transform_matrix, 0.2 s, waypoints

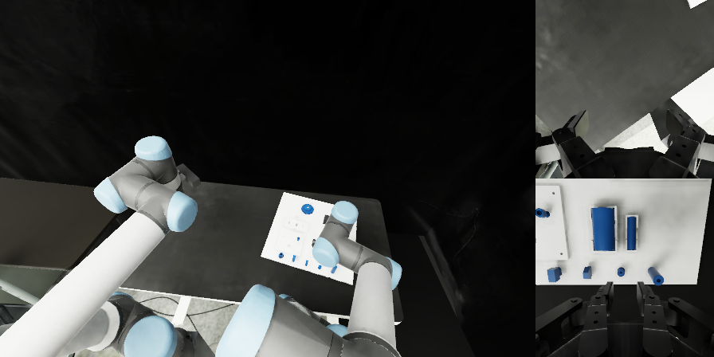R 313 -275 104, -1 0 -100, -27 -96 0, 27. L 336 247 307, 3 0 -100, -68 -74 -2, 85. Camera -127 -43 964, 70 1 -71, 3 -100 3
right matrix: 0.964 -0.267 -0.006 0.313 -0.267 -0.964 0.002 -0.275 -0.006 0.000 -1.000 0.104; gripper: 0.027
left matrix: 0.736 -0.676 0.026 0.336 -0.676 -0.737 0.003 0.247 0.017 -0.020 -1.000 0.307; gripper: 0.085

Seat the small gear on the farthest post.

right matrix: 0.964 -0.267 -0.004 0.335 -0.267 -0.964 0.000 -0.201 -0.004 0.001 -1.000 0.108
left matrix: 0.736 -0.676 0.026 0.335 -0.676 -0.736 0.003 0.247 0.017 -0.020 -1.000 0.307
